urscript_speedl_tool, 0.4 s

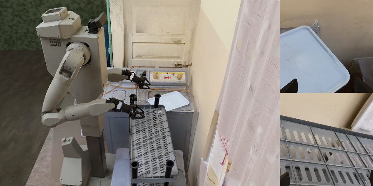R 19 1104 1356, 93 35 -10, 1 -30 -95, 89. L 78 1204 1865, 88 45 -13, -15 0 -99, 64. Camera 1704, 0 56 83, 100 0 0

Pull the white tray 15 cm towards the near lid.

speedl(in_tool([0.000, 0.000, 0.000, 0.00, 0.00, 0.00]), a=5) # right
rq_move(2) # right
speedl(in_tool([-0.118, -0.046, 0.070, -0.17, -0.35, 0.10]), a=5) # left
rq_move(170) # left
